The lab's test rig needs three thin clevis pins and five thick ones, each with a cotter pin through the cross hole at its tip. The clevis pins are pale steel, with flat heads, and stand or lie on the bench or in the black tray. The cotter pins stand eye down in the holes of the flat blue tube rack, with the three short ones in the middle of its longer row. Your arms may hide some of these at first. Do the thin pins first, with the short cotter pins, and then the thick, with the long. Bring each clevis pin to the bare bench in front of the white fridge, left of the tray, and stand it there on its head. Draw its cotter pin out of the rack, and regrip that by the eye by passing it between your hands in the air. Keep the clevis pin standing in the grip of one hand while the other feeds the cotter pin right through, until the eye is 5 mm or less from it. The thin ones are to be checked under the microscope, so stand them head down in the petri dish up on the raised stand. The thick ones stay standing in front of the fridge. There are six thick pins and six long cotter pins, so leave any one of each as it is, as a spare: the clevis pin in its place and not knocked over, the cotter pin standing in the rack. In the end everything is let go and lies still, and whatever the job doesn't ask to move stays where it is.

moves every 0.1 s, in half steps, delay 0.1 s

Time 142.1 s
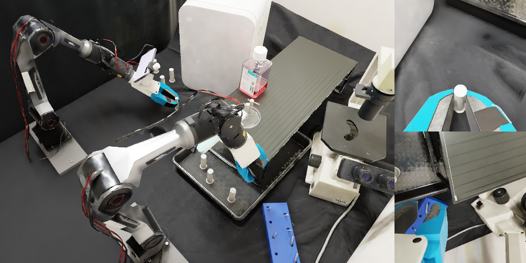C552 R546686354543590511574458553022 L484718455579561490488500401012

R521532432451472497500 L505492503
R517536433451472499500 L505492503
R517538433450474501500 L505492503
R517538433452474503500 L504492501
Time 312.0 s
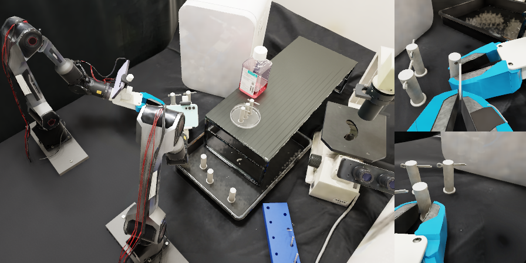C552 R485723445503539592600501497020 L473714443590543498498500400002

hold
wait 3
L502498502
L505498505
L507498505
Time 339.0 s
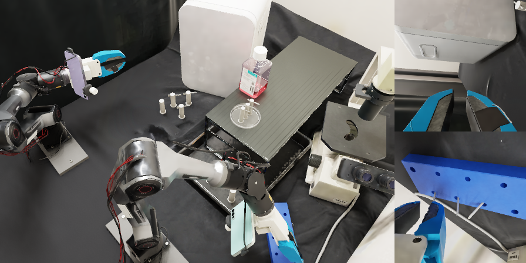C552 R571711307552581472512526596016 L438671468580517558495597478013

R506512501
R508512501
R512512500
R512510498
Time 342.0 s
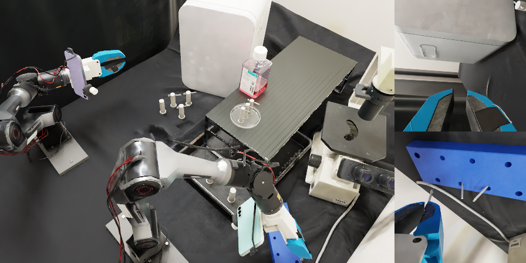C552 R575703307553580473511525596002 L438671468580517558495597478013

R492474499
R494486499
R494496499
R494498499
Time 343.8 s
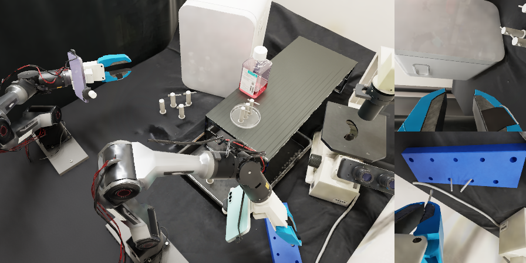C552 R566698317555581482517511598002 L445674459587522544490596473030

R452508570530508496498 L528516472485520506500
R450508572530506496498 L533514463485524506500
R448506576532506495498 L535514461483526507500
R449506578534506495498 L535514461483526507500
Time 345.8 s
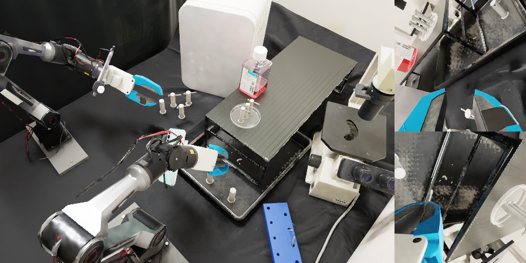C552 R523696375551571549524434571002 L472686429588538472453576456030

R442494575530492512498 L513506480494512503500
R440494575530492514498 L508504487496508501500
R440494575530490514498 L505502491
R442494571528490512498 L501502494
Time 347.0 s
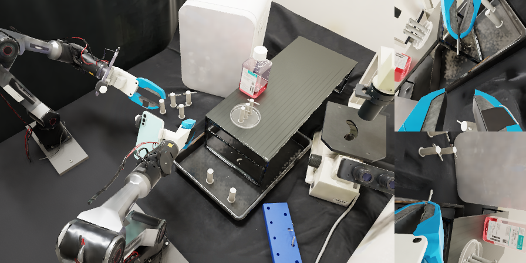C552 R499690405527542587531411534002 L474687426586537466450575456030

R436494532520466529498
R430500530511464537498
R434502530506464540498
R443502528500466538498
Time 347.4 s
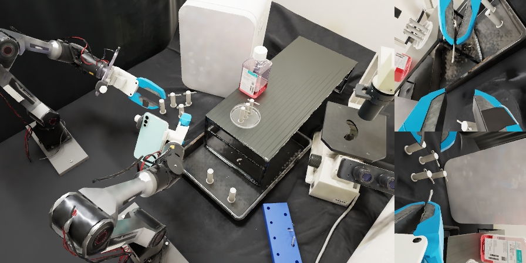C552 R492689410506536593540414531002 L474687426586537466450575456030

R449500528499468535498
R462502518498476525498
R468506515497480521498
R474510516497484519498
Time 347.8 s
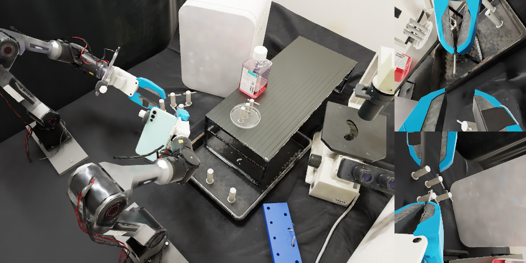C552 R487688414489536593547420537002 L474687426586537466450575456030

R476510516496486517498
R480510515498488514498
R482510515497490510498
R482512515499492510498
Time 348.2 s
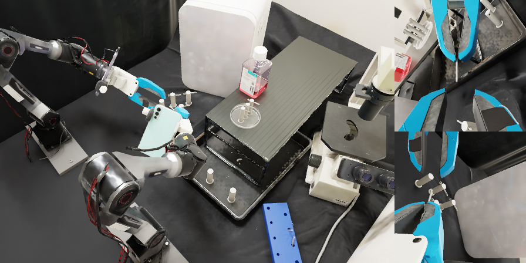C552 R485690417482537591550423541002 L474687426586537466450575456030

R482510515499492508498
R481508509499494506498
R485502508501496506498
R486500504501496506498
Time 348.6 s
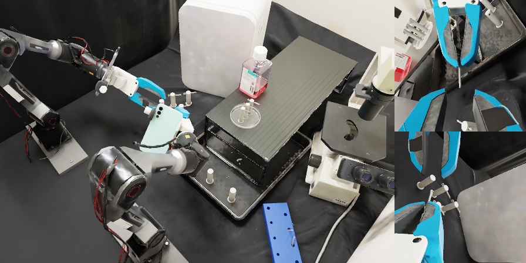C552 R485691418480537590550424542002 L474687426586537466450575456030

R490500503
R490500503
R488500504
R490500503
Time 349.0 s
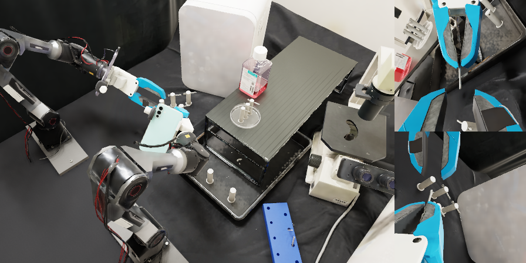C552 R484691418479537590551425543002 L474687426586537466450575456030

R494498501
hold
hold
hold
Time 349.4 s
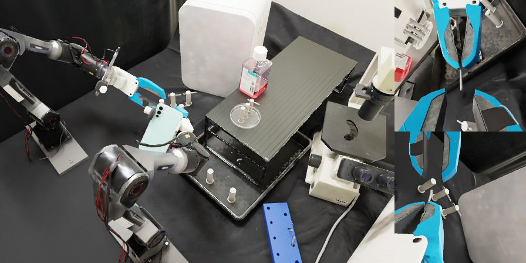C552 R483691419477537590551425543002 L474687426586537466450575456030

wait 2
L508504497
L515506494
L520508495
L515508506
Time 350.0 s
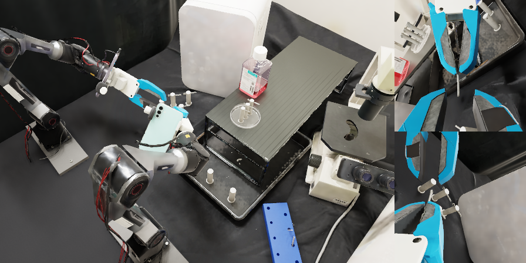C552 R483691419477537590551426543002 L475687423586537464449575457030

L516508512502494502500
L516510512502494502500
L518510510
L520510509
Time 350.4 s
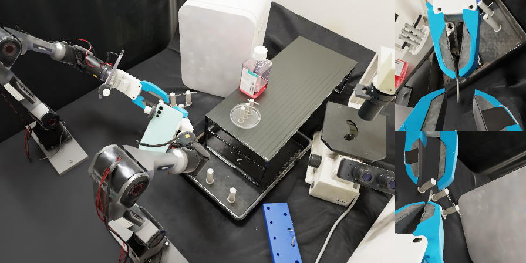C552 R483691419477537590551426543002 L477688423586537464449575457030

L514508512
L508506513
L504504516
L504504514
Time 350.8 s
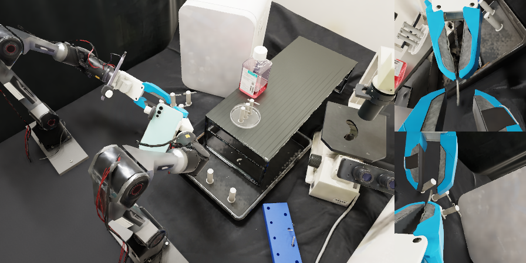C552 R483691419477537590551426543002 L479689423586537464450575457030

L504504514
L504504514
L504502512
L501502506
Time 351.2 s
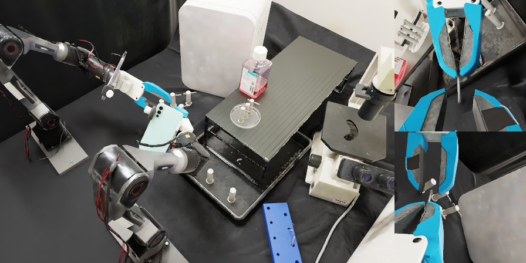C552 R483691419477537590551426543002 L479689424586538466450575457030

hold
hold
hold
hold
L500500500498500500470
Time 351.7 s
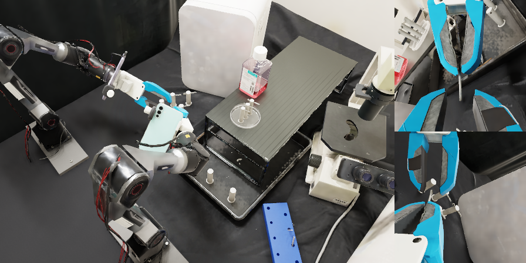C552 R483691419477537590551426543002 L479689424586538466450575457030

L500500500498500500470
L500500498500500500485
hold
hold
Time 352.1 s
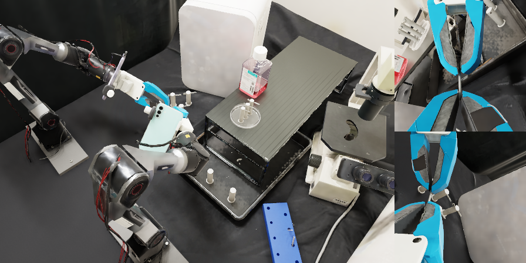C552 R483691419478537590551426543002 L479689424586538467450575457002

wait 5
R500500500500500498532
R500500500500500498532
R500500500500500498522
R500500500500500500505
R502500500
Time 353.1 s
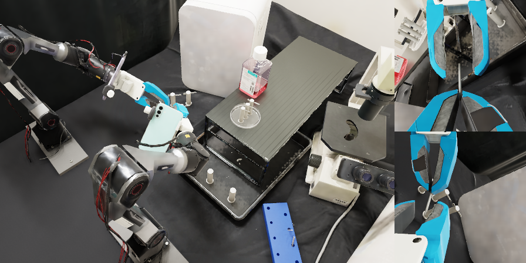C552 R483691419477537590551426543033 L479689424586538466450575457002

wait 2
R502498486500502502500
R502496473499502504500
R495502464500506514500 L493504507496496503498
R482514460499510522500 L488508512492492503498
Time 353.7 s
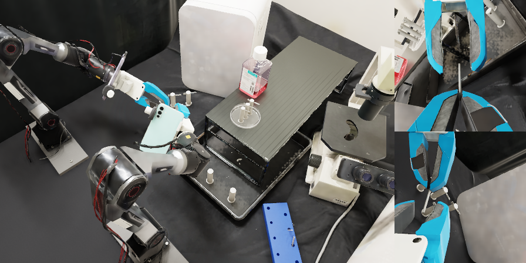C552 R485690416479536591553426542033 L479689424586538466450575457002

R467532468496514531500 L479514519489488506498
R461542479497518537500 L471518524483484509498
R460548500494522543500 L464520531477478509498
R460552514492520544500 L456524531473474510498
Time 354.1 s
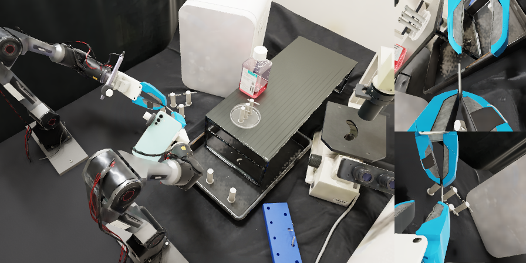C552 R478696412480534592569438538033 L475692429588539472452570447002

R468554533488520544500 L452526529469472509498
R478554542484522545500 L450526530467472507498
R484550555484522545500 L452524529464472505498
R489544562484524545500 L453522527464470505498
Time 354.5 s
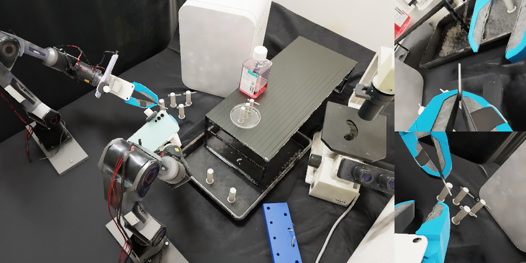C552 R471705419480536591585459534033 L466698436590540482460557428002

R495536574488526544500 L457522524464470505498
R497532579490528546500 L459522522464470503498
R497534577490528542500 L461522522462472501498
R499534575492526540500 L463522522462472500498
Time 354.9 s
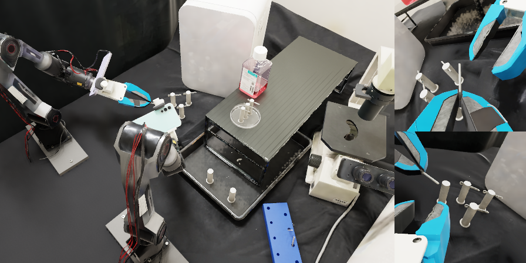C552 R469711431484538591595482524033 L459703442591541493474542413002

R501524548496518527500 L477514509472484500498
R502526540495516521500 L480514505471484498498
R497526537497514519500 L482514505469484498498
R497522537498512516500 L482514505471486498498
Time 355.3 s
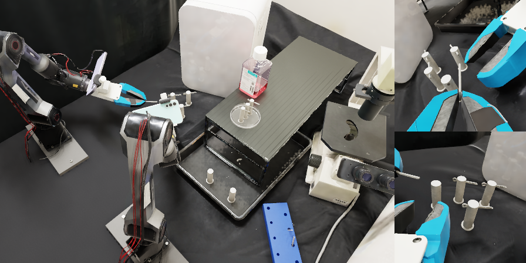C552 R468715439488539591599494515033 L454706446591541499485529405002

R498522531500510512500 L485514506471486498498
R499520524501506510500 L486514504471488496498
R499514520503504508500 L490514499471490496498
R500506512503504506500 L493510497475492496498
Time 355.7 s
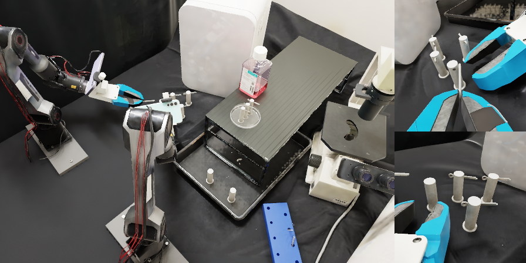C552 R468720443490540591599499512033 L452709449591541502493518402002

R499500506 L495508495477494495498
R501496504 L497508494477496495498
R500496502 L499504492481498495498
L503504493483500496498
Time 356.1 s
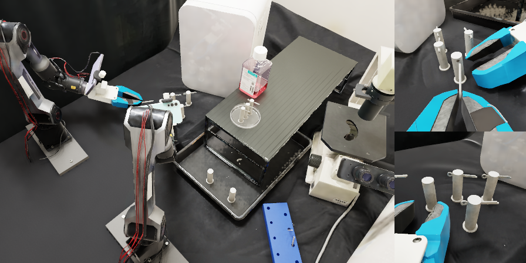C552 R468720444491540591599500510033 L450712450591542502498508400003

L505504495483502496498
L508502497487502496498
L506498497491502495498
L505494495493502495498
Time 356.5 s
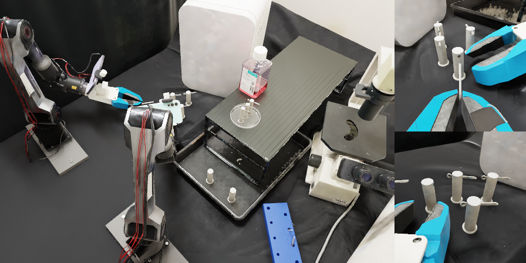C552 R468720444491538592599500510033 L450714450591542500499502400003

L505492495495502495498
L506490497495502495498
L506490497497502494498
L504492497
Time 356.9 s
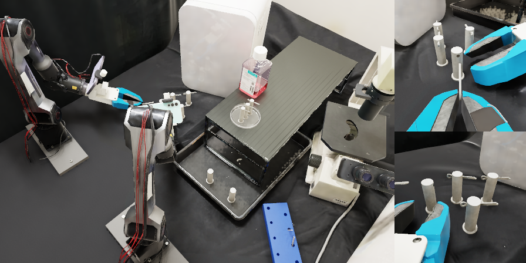C552 R468720444491538592600501510033 L450714450591541499499501400003

L503496495
L502498498
hold
hold
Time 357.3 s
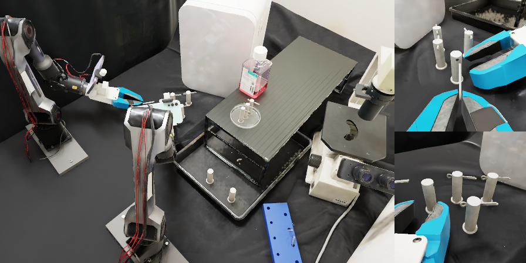C552 R468720444491538592600501510033 L451713450592539498498500400003

R499504508 L500502498501502504498
R496508517 L502502498501504506498
R496508525 L500504502501502508498
R498506529 L500508500499502510498
R499506524 L498510502501500510498
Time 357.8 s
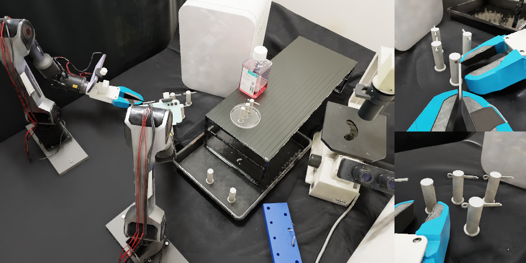C552 R467721447490538592599501510033 L451712449591541497496500400003

R501508520 L496510503501500508498
R501510518 L496510503501500506498
R501510518 L496508503
R501508520 L497508505
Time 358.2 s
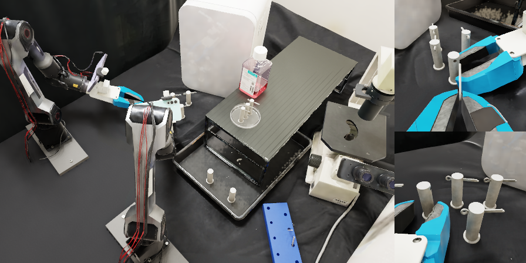C552 R466722450490538592599501510033 L451713449591542496496500400003

R500506514 L497506505
R501504508 L498504502
R501502504
R503502504
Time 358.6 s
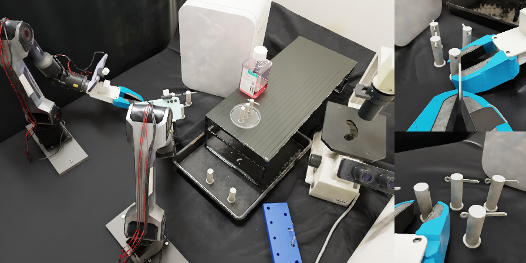C552 R466723451490538592599501510033 L451714450590544496496500400003

hold
hold
hold
hold
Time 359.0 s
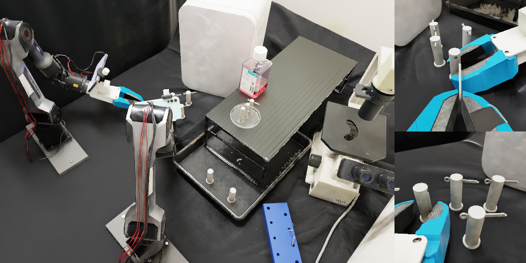C552 R466723452491538592600501510033 L451714450590544496496500400003

hold
hold
hold
R500500500500498500467 L502500502
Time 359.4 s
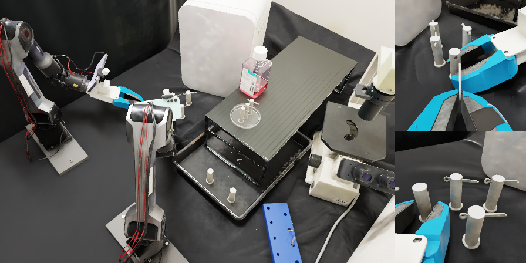C552 R466723452491539592600501510033 L451714450590544496496500400003

R500500500500498500467 L506500501
R498500498500500500481 L508500501
R498502498500500500483 L509500505
R500502498500500500483 L509500507
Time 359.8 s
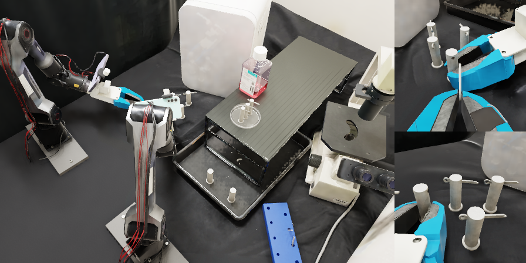C552 R466723452490538592600501510017 L452714449590544495495501400003

R500502498500500500483 L511500508
L511500508
L509500509
L505500507
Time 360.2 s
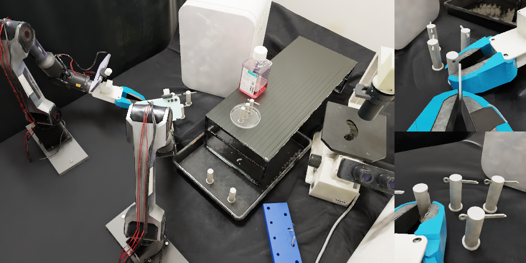C552 R466723452490538592600501510017 L454713449590544496495501400003

L501502506
L501502504
L501502504
L501502504
hold
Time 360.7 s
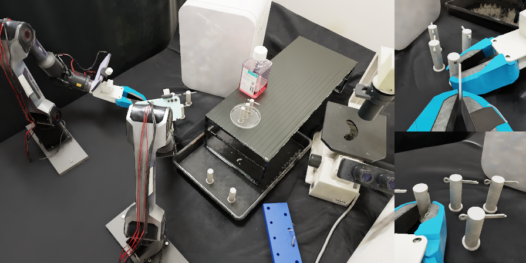C552 R466723452490538592600501510017 L454713450590544496495501400003

hold
hold
hold
hold
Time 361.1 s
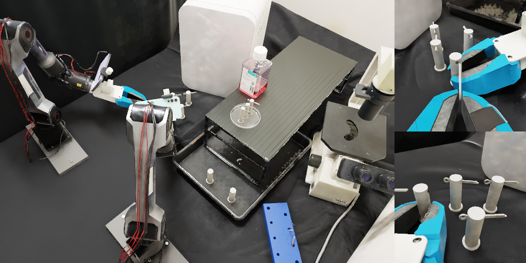C552 R466723452490538592599501510017 L454714450590544496496500400003

hold
L502500502
L507500503
L509500505
L509500507
L507498505
L505498505
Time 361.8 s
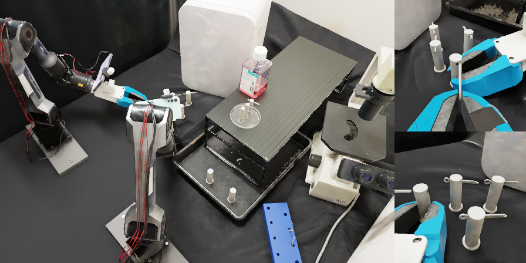C552 R466723452490538592599501510017 L455714450590544496496500400003

L503500506
L503500506
L503500506
L503498506
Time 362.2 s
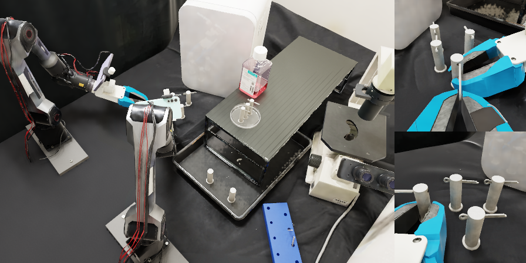C552 R466723452491538592600501510017 L456714451590544496496500400003

L503500506
L503500506
L501500506
L501500506
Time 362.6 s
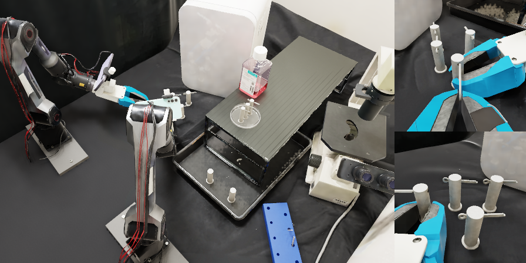C552 R467723452491538592600501509017 L456714451590544496496500400003

L501502506
L501502506
L501502504
L501502504
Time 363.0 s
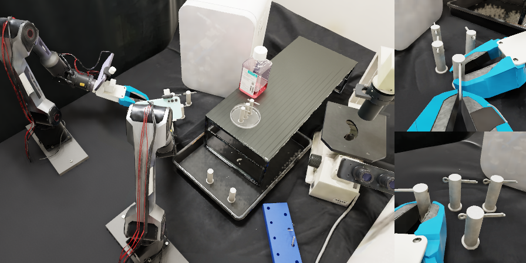C552 R467723452491538592600501509017 L456714451590544496496499400003

L501502504
L499502504
L499502504
L499502504
hold
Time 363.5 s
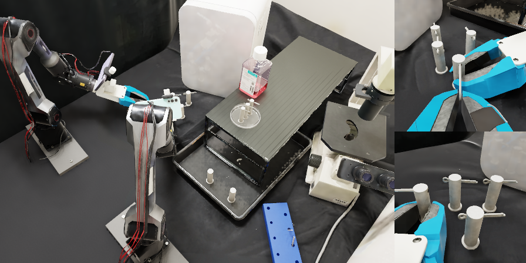C552 R467723452491538592600501509017 L456714451590544496495500400002

hold
L500498500499492508498
L499496496498486514498
L499494494495478521498
L499494492493474521498
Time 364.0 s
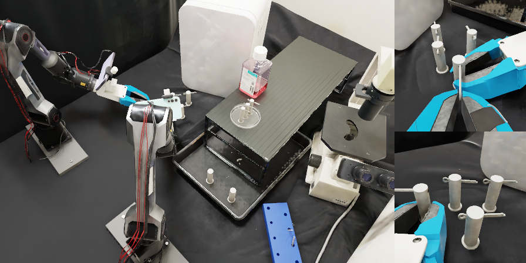C552 R467723452491538592600501509017 L457713451587550500499501400002

L497496492491474522498
L497496490491474520498
L497496492493474519498
L497496492495476521498
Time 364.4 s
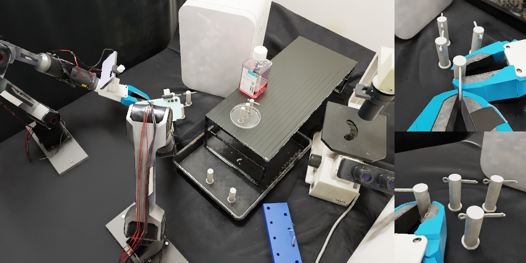C552 R467723452491538592600501509017 L457712450580559510513498401002

L501498496498484514498
L504500501499490508498
L510502503
L517502504
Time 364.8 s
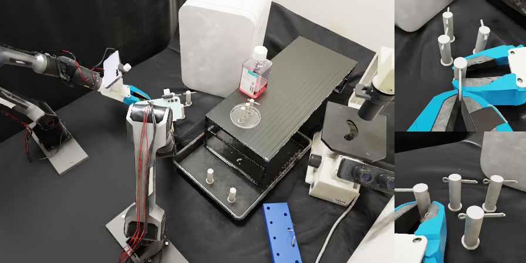C552 R467723452491538592600501509017 L458712449575564514520498402002

L523502503
L523502503
L516502502
L514502502
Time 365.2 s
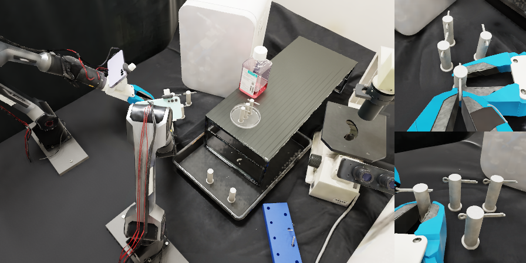C552 R467723452491538592600501509017 L462712450575564514521497402002

L514502502
L514502502
L514502502
L512502502
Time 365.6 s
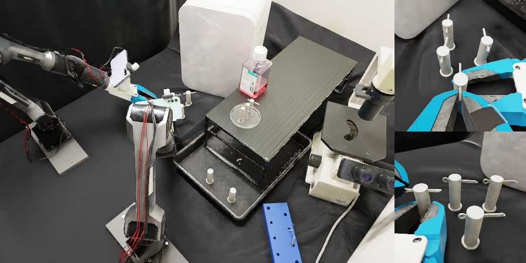C552 R467723452491538592600501509017 L464712451575564514521497402002

L508502501
hold
hold
hold
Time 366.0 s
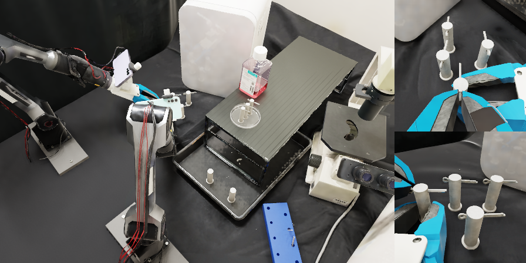C552 R467723452491538592600501509017 L466712451575564515521497402002

hold
R500500500500500500514 L498502498502502502514
R500500500500500500513 L498502498500502502512
R500498500500500500510 L500500498500502502508
L501500496
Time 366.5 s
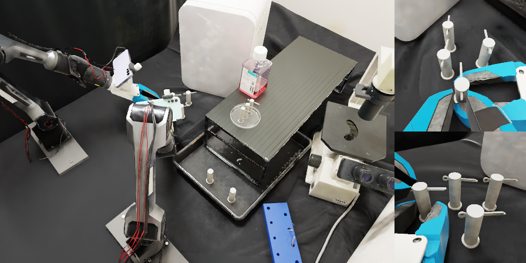C552 R467724452491539591600501509028 L465712451574565515520499402013

R500494502
R501492504
R498492502 L492494497498498498500
R498492502 L483492494497498496500
